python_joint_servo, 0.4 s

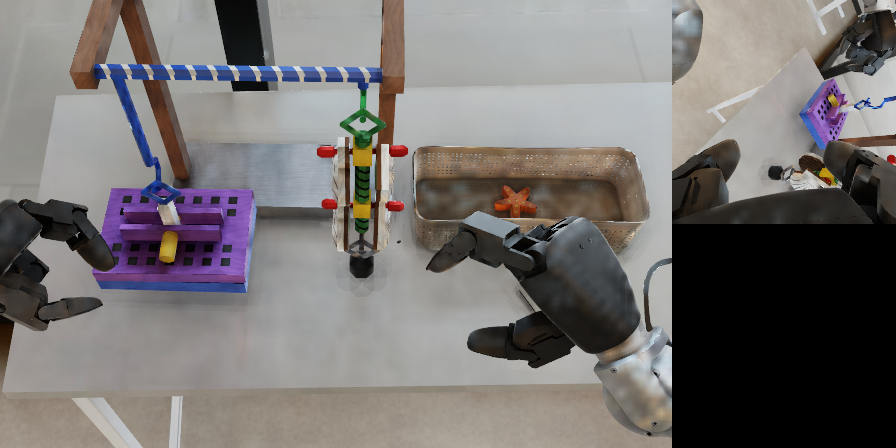R joints -53 -75 86 -11 8 -24 -52, 272 -66 183, 1 83 -56, 49 49 72, 61, tips -25 62 126, -23 133 118, -53 60 57. L joints -56 92 -91 7 -52 -18 4, 299 240 136, 4 -69 -73, 99 -7 11, 25, tips 2 65 127, 2 98 131, 42 40 58. Camera -3 -1 702, 55 5 -83, 6 -100 -2
right.servo_j([-0.929, -1.307, 1.503, -0.194, 0.148, -0.417, -0.912])
right.gripper.move(0.061)
right.move_thumb(-0.025, 0.062, 0.126)
right.move_index(-0.023, 0.133, 0.118)
right.move_middle(-0.053, 0.060, 0.057)
left.servo_j([-0.983, 1.610, -1.586, 0.120, -0.900, -0.318, 0.078])
left.gripper.move(0.025)
left.move_thumb(0.002, 0.065, 0.127)
left.move_index(0.002, 0.098, 0.131)
left.move_middle(0.042, 0.040, 0.058)

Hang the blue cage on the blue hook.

right.gripper.move(0.067)
right.move_thumb(-0.024, 0.062, 0.126)
right.move_index(-0.023, 0.132, 0.118)
right.move_middle(-0.053, 0.060, 0.056)
left.servo_j([-0.969, 1.605, -1.593, 0.135, -0.901, -0.336, 0.080])
left.gripper.move(0.032)
left.move_thumb(0.002, 0.066, 0.127)
left.move_index(0.001, 0.097, 0.130)
